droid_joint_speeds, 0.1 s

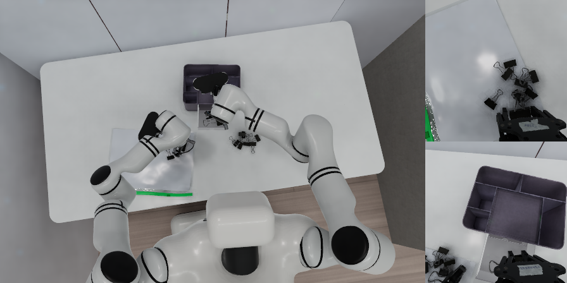R joints 73 115 -123 -54 47 77 51, 406 -26 86, 20 2 -98, 13 -99 1, 19. L joints -53 -111 -54 -62 -47 79 71, 325 111 17, -1 0 -100, 86 -52 0, 53. Camera 119 28 1183, 17 -2 -98, -13 -99 0

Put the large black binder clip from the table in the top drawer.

[0.00, 0.00, 0.00, 0.00, 0.00, 0.00, 0.00, 0.86, 0.00, 0.00, 0.00, 0.00, 0.00, 0.00, 0.00, 0.17]
